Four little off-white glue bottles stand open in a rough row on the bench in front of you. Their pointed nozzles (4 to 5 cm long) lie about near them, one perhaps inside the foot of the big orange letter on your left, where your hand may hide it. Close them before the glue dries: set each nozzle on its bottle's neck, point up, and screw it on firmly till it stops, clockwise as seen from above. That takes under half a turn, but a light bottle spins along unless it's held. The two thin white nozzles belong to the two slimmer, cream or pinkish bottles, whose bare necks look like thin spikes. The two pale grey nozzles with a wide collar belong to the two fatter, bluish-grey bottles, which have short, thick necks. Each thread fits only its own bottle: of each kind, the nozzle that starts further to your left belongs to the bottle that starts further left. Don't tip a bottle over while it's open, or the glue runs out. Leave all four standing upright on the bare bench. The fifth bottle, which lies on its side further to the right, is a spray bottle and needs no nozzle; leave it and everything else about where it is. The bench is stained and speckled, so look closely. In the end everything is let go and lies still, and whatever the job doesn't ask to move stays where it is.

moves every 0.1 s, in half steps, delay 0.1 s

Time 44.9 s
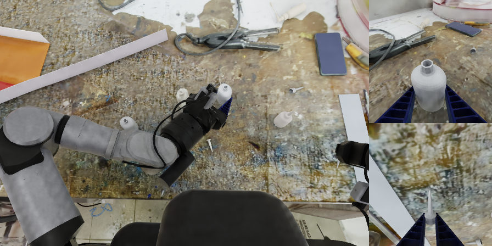C573 R592668274500599517405495529016e592555208 L517660320564532570574500433043e413608278

R465476514498510516490 L470438519502494500490
R461480514498512518490 L468436520
R459480512496514521490 L466436522
R457480515496514523490 L468438520502506500490
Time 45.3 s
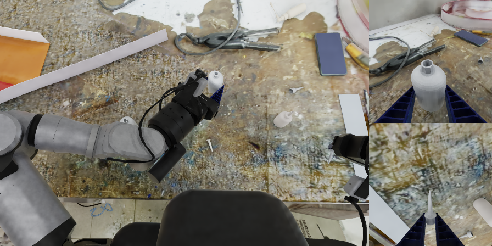C573 R585663276489598514409484539016e595557206 L510648324561532572576500435043e407598273

R456478519497516525490 L468436522502510500490
R464482516496514519490 L470446521502506498490
R460478518496514521490e507506511 L478460517502506498490
R450474520493518529490 L483470512500508500490
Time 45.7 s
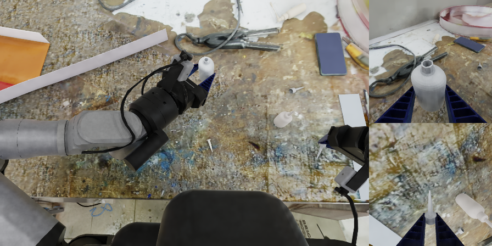C573 R576660279475596513418472550016e598559208 L505637327566531569572500431043e399591265

R448472522493520531490 L487482509
R448472524495522531490 L494492505
R448472524493520531490
R448472524493520531490
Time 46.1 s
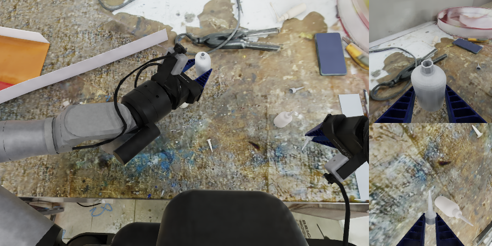C573 R566654283457589514434459563016e601562210 L503634329567531567571500429043e397589262

R450472526495522529490
R450472526495520529490
R451472527493520531490
R451472527493522531490
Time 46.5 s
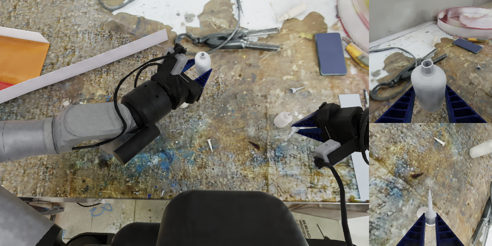C573 R556649288442579518455451575016e604565212 L503634329567531567571500429043e397589262

R453472527495520531490
R450472526495520531490
R450470526493520531490
R452470525493520531490
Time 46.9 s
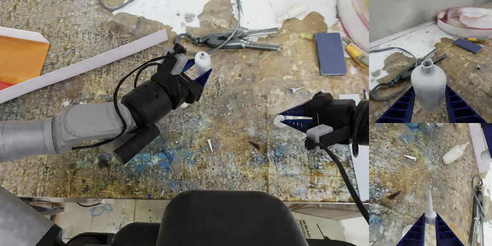C573 R546643294429566525480447583016e607569213 L503634329567531567571500429043e396589262

R453472527493520531490
R452472525493520531490
R452470525493520531490
R455470527493520531490
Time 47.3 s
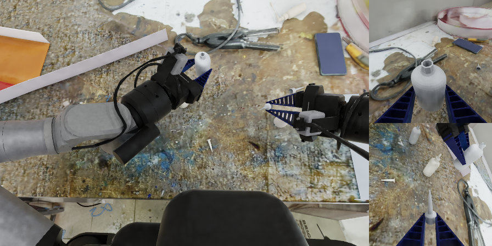C573 R537637300421551534506450587016e611574215 L503634329567531567571500429043e396589262

R455470527495520531490
R455470527495520531490
R455472527493520531490
R455470529493520531490
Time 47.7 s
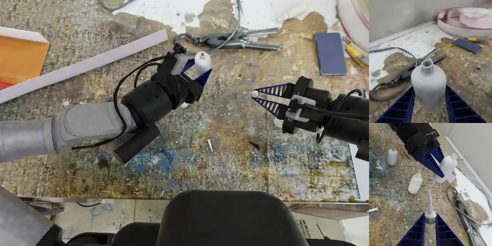C573 R528631308418533547533460585016e615583218 L503634329567531567571500429043e396589262

R457470529493520531490
R457470527495518531490
R457468529495518531490
R457470529495518529490
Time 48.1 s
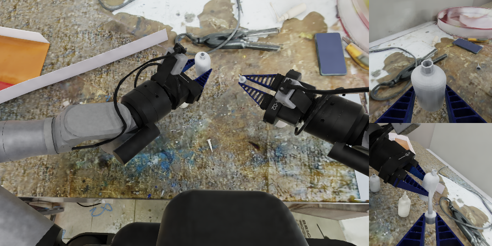C573 R521626314421520558552472581016e618593222 L503634329567531567571500429043e396589262

R461472528495518527490
R465478526495516525490
R474484519496510519490
R477488515498508514490
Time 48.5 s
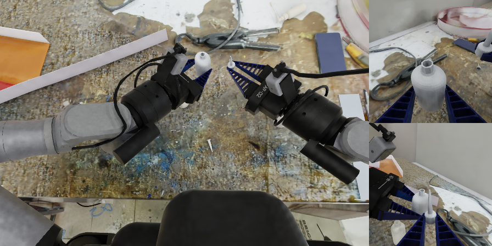C573 R515621321427508568567486573016e617600231 L503634329567531567571500429043e396589262

R481488514497508512490
R481490508497506510490
R487492507497504508490
R487494505499502506490
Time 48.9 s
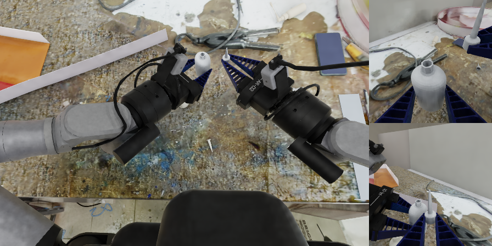C573 R512619324431503572572494569016e616604236 L503634329567531567571500429043e396589262

R490496505498502504490
R490496505498502504490
R490496505501502506490
R490496505499502506490
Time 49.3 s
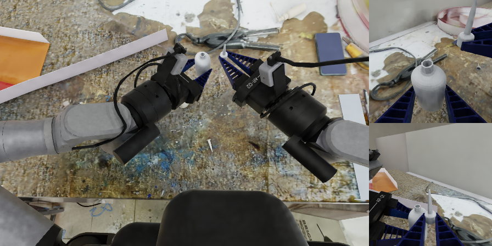C573 R511618325433501574574498567016e615605238 L503634329567531567571500429043e396589262

R492496503e495502513
R492496501
R494500501
hold
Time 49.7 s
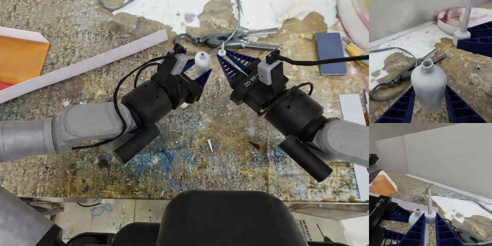C573 R510617326433500575575500567016e615606240 L503634329567531567571500429043e396589262

hold
hold
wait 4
R490502501500502502490 L498500502502502502490
R480502504 L498500502503504506490
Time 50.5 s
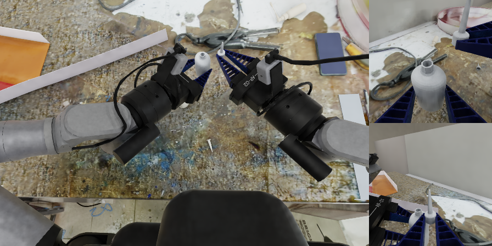C573 R510617326434500575575500566016e614607241 L503635328568531567570500429043e396589262

R466502504 L496500502
R461502508
R463504510498500500490
R467504510
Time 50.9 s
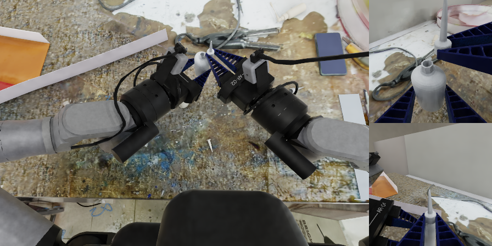C573 R503618328434500575575500566016e611610248 L503635329568532566569502428043e396588261

R481502506
R494504503
R500508502
R500512500
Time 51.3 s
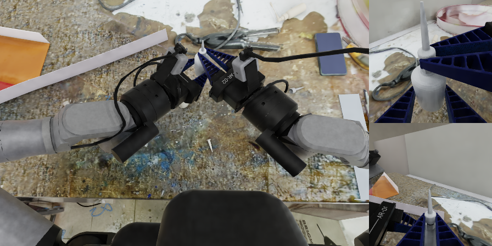C573 R499619328434500575575501566016e608612252 L503635329568532566569502428043e396588261

R502512500
R502512500
R499508492498484500490 L501500492500514500490
R498504482498468500490 L502500482500530500490
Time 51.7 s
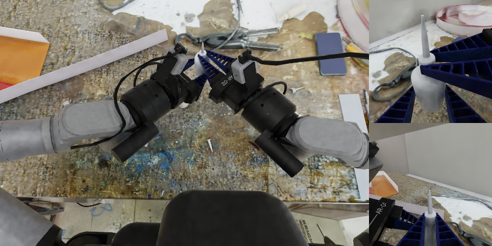C573 R499621328432501573573501568016e609613251 L503635328569532565568503427043e396588261

R502500480500464500490 L502498478500536500490
R504500481502466500490 L500500478500536500490
R504500481500466500490 L502498478500536498490
R504500481500464500490 L500498480500536498490
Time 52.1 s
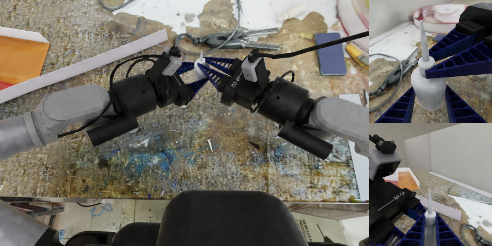C573 R498621323415501553553501585016e612611246 L503635323584532545547502412043e393587257

R504500483500464500490 L500498480500536500490
R504500485500466500490 L498498482500536502490
R502500486500466500490 L498498482502536500490
R502502486502466500490 L498500484502534500490e515522527
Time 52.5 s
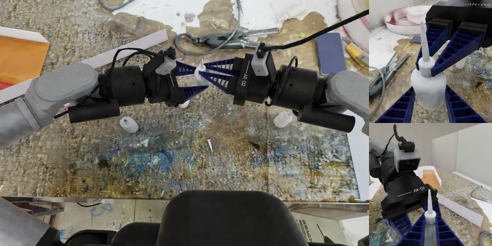C573 R498621318404500527527502596016e610612248 L503634317593532520520502402043e395587259

R503504488502466500490 L500502484500534500490
R505502487500466500490e468500542 L500498484498534498490
R502502486500466498490e463498544 L498498482500536500490
R502502486500466498490 L498498482502536500490
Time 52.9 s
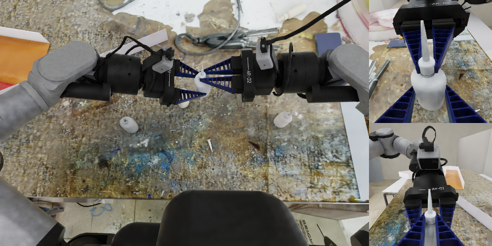C573 R498621312400500497497501600016e603613258 L503635312594532491490502401043e401591266

R502502486500466500490 L498498484500534500490
R505504487500466500490 L498498484500534500490
R504510496502482498490 L499498494502520500490e525522523
R503516506 L500498504e505514506
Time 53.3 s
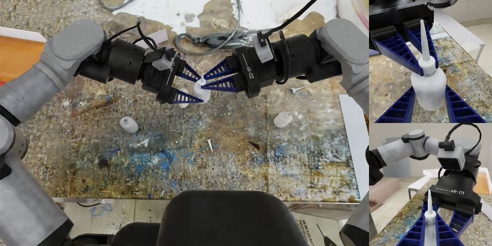C573 R498621309403500476476501597016e595615265 L502635308590532471469502405043e407594272

R504512514500518498490 L503496512500484498490
R502510522498532498490 L504494520500468498490
R504508518500536498490 L504492516498464498490
R504508518500536498490 L504494516498466498490
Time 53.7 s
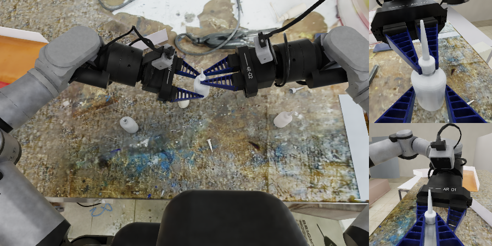C573 R498622313400500491491501600016e600614261 L502635312593533485484503401043e403594269

R504508518500536500490 L506494515500466498490
R504508518500536500490 L504494518500464498490
R504508518498536498490 L504494516500464498490
R502508518498536498490 L504492518500466498490
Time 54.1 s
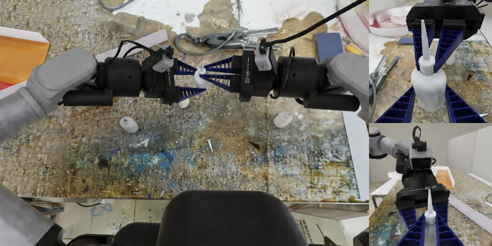C573 R498622317402500517517501598017e608613252 L503636317594532511511503401043e396591262

R502506518500536498490 L504492518500466500490
R504506518500536498490 L504494518500464500490
R504506518498536500490 L504492518500464498490
R502506518498536500490 L502494518500466498490
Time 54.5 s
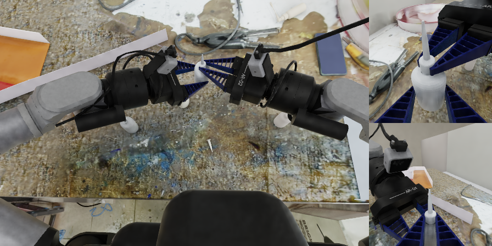C573 R499622322410500543543501590017e612612246 L503635322588532536537502407043e393588258

R502506518500536500490 L502494520502466500490
R502506518500536500490 L502494520502464500490
R502504518498536500490 L504496520500464500490
R502502516498534500490 L502494518500468500490
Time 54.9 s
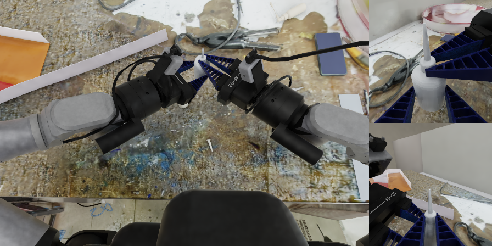C573 R499623327425500566566501575017e611616247 L502635327575532558560502420043e394586258

R499502508500520500490 L503494510502480500490
R498500500500506500490 L502496504502492500490
R500498498 L504496500
R500494496 L504496500e494512503
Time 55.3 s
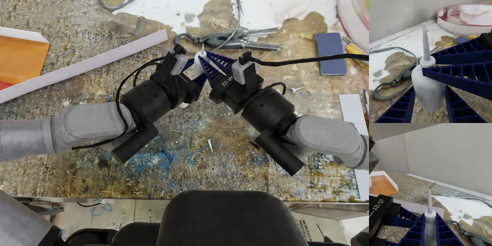C573 R500622329434500575575502566017e608618251 L502635329567532567570503428043e398585261

R500490496 L504496500e494514503
R498488496
R498486496
R498486496
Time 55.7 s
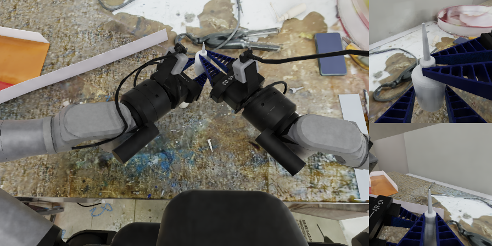C573 R500622329434501575575502566017e608617251 L503634329567531567570503428043e397586261

R496488496
R496490496 L500506498
R496490496 L500504498
R496488496 L500504498
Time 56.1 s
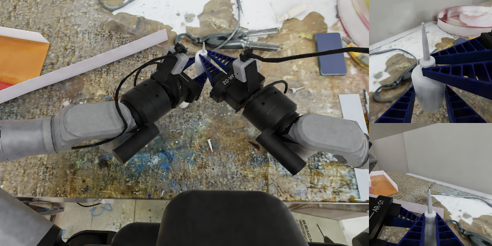C573 R500621329434502575575502566017e608616251 L503634329567531567570503428043e397586261

R496488496
R498490496
R498492496 L500504498
R498492498 L500504498
R498494498 L498506498
R498494498 L498506498
R498496500 L498506498
R500496500 L498508498
L498508498
L498508498
L498508498
L498508498
R500498500500500500515 L498510498
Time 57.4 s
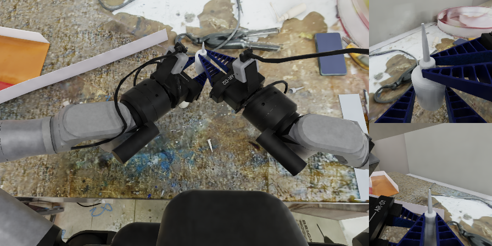C573 R500620329434501575575502566017e608616251 L503633329568530567570504428043e397586261

R500498500500500500515 L498510498
R500504500500500500512 L498508498
R507524505494504499500 L502494502
R504520504494502499500 L502494502
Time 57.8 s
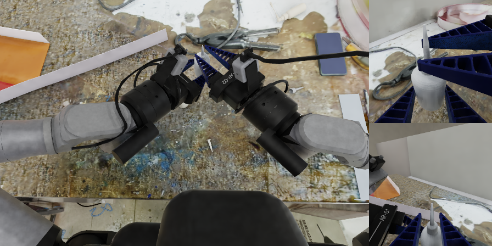C573 R499618328433499574574500567030e608615251 L502635329567532567570503428043e397587261

R502510502 L502494502
R504506502 L500496502
R499506492500488498500 L501498488500516500490
R494506479500472500500 L501500474500530500490
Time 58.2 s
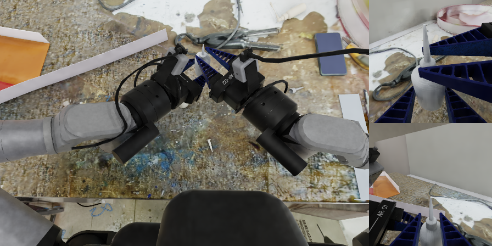C573 R499619328432500573573501568030e609615250 L503634328569532565567503426043e396587261

R499508476500466500500 L491502475500532500490
R503508474500466500500 L493504473498532500490
R505506473500468500500 L493502473498532500490
R503504474500468500500 L495500472500534500490
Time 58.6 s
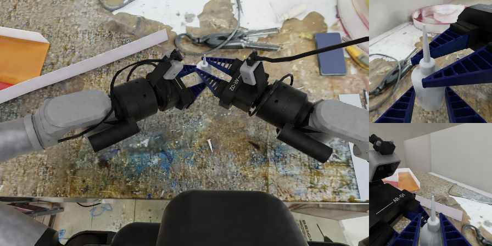C573 R497621321416500554554501584030e612612245 L504634321583532545547502412043e392587256

R503504474500466498500 L493500475500532500490
R503502474500466498500 L493502475500532500490
R503500474500466500500 L495502472500534500490
R501500474500466500500 L497504472500534500490
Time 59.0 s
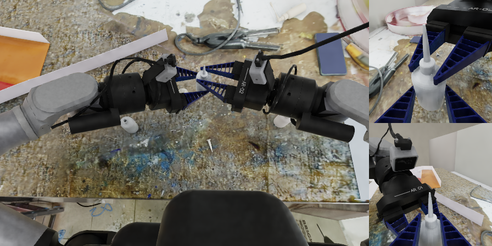C573 R497621314405501530530501595030e612610246 L503634314592531522522503403043e392587256

R501500472500466500500 L495504472500532500490
R501500472500466500500 L495502472500532500490
R500500486500482500469 L496502486500518500490e506516515
R502498502500496500469 Le499514506
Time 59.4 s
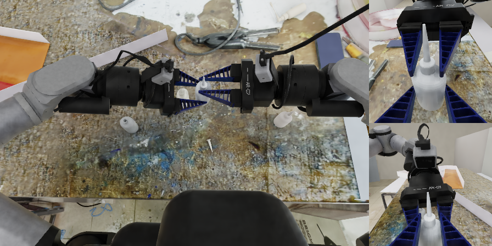C573 R497622308400500507507501600024e609611250 L503634307595532500499503400043e395589260

R500500502500500500483
R500500502500500500485
R500500502500502500485
R500500502500502500485
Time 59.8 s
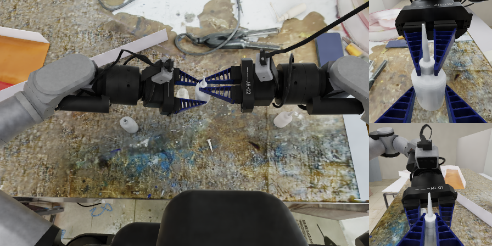C573 R497621308400500506506501600016e609611251 L503634308595531500499503400043e394590260

R502502516500516500490 L500500514500486500490
R503502530500530500490 L501500528500470500490
R503502530500534500490 L501500528498466500490
R503502528500534500490 L501500526498466500490
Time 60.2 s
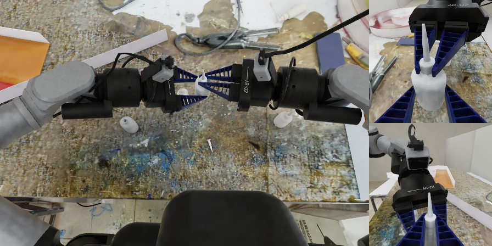C573 R497622312402500520520501598016e611610248 L503635312594531513513503401043e393589258

R503500528498534500490 L501500528500466500490
R501500528498534500490 L501500530500466500490
R501500530500536500490 L499500530500466500490
R501500528500534500490 L499500530500466500490
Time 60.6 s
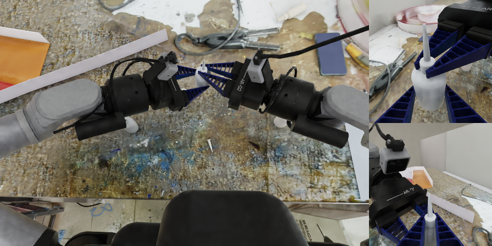C573 R498622320411501545545501589016e613611245 L503635319588532537538503407043e391588256

R502500514500520500490 L500500516500480500490
R501500512500518500490 L502500514500482500490
R500500518500522500490 L500500520500478500490
R500498518500520500490 L500498520500478500490
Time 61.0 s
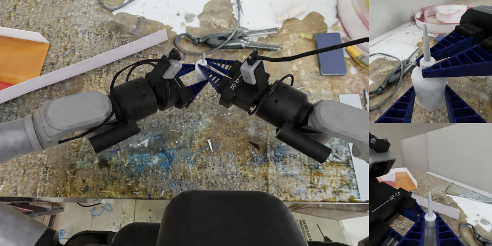C573 R499622324420501560560501580017e612614246 L503635323580532551553503415043e393587257

R499498508500510500490 L499498510500488500490
R499500506500508500490e495518507 L501500508500490500490
R501500508500512500490e491522511 L499500510500488500490
R501498508500512502490 L501498512500488500490
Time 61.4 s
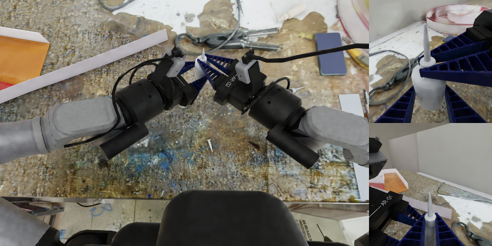C573 R499622327426501568568501574016e610617248 L503635326574532559562503421043e395586259

R501498508500512500490 L501498512500488500490
R501500508500512500490 L499500512500488500490
R499500508500510500490 L499500510500488500490
R498500504 L499500506498492500490
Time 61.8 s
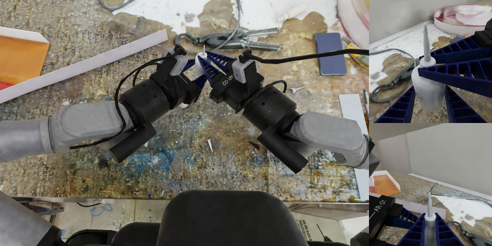C573 R499622329433501574574502567016e608619251 L503635328569531565568503427043e397586260

hold
Le496508500
Le496510502
hold
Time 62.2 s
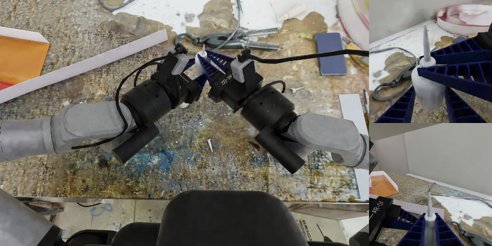C573 R499622329434501575575501566016e608620251 L503635329567532567570503428043e397586261

hold
hold
R498498498500500500520
R498496498500500500520
R498496498500500500516
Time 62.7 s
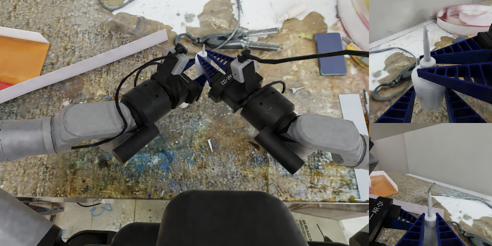C573 R499621329434501575575501566026e608620251 L503634329567532567570503428043e397586261

hold
R507500493
R513500487
R527498475 L505508493
